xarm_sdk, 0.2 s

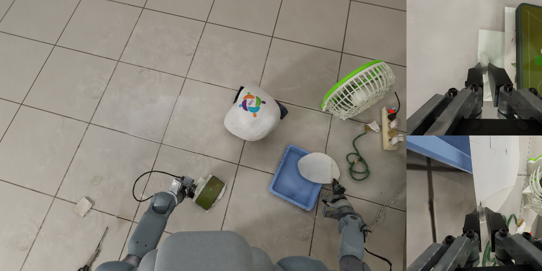R 396 -627 34, 80 -14 -58, 57 -10 82, 9. L 396 47 12, 41 -43 -81, -53 -83 17, 9. Camera 71 -8 1518, 37 1 -93, -3 -100 -2
right.set_servo_cartesian([396.5, -626.7, 34.0, 125.4, 0.0, 79.9])
right.set_gripper_position(74)
left.set_servo_cartesian([396.1, 46.9, 12.0, 168.1, -34.4, -25.8])
left.set_gripper_position(71)

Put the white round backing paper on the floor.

right.set_servo_cartesian([395.6, -625.2, 43.0, 125.0, 0.0, 80.4])
right.set_gripper_position(0)
left.set_servo_cartesian([396.0, 46.7, 11.9, 168.1, -34.4, -25.8])
left.set_gripper_position(0)
